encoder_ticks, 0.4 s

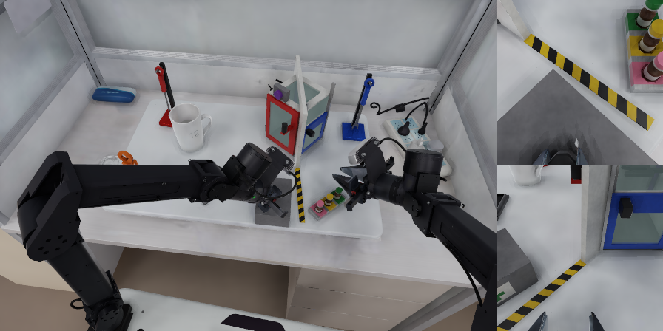R joints 5 82 47 0 -43 -28, 367 -156 111, 52 73 -43, 81 -58 0, 28. L joints -46 94 63 -16 -4 -2, 319 -4 66, 49 -43 -75, -66 -75 0, 17. Camera -110 -37 710, 61 13 -78, 18 -98 -2
2104,2979,2583,2044,1554,1734,28,1525,3116,2761,1868,1998,2022,17

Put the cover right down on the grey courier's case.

2104,2979,2583,2044,1554,1734,28,1519,3049,2805,1753,1953,1963,0
